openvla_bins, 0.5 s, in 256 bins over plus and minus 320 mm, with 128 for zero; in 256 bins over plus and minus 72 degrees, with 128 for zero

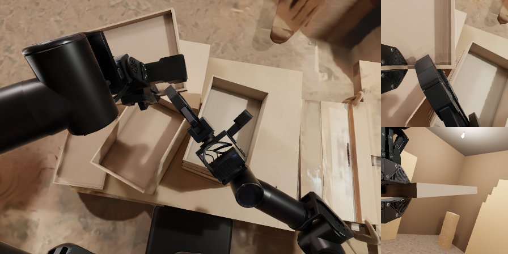R -53 -98 640, -62 -78 12, 18 1 98, 21. L -101 -87 640, 16 2 99, 16 99 -5, 6. Camera 1096, 0 -29 -96

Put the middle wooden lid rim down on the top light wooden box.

118 116 108 159 147 122 0 119 116 113 159 147 122 0
